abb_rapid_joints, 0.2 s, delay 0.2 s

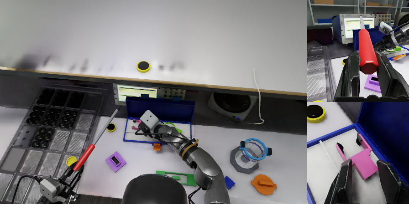R joints -74 -12 69 47 57 16 13, 409 87 33, 50 64 -58, 83 -54 12, 31. L joints 64 57 22 -21 -71 -43 -39, 176 259 151, 92 -39 10, -39 -92 2, 18. Camera -23 10 820, 57 5 -82, 10 -99 1
T_ROB_R: MoveAbsJ [-74.0,-12.4,68.7,47.0,56.6,16.4,13.4], vmax, fine, tool0;
T_ROB_R: g_MoveTo 30.6;
T_ROB_L: MoveAbsJ [63.5,57.4,22.5,-20.7,-70.8,-42.8,-39.2], vmax, fine, tool0;
T_ROB_L: g_MoveTo 17.9;

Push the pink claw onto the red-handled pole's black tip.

T_ROB_R: MoveAbsJ [-73.9,-10.5,69.5,49.2,56.5,17.6,14.3], vmax, fine, tool0;
T_ROB_R: g_MoveTo 0.0;
T_ROB_L: g_MoveTo 0.0;
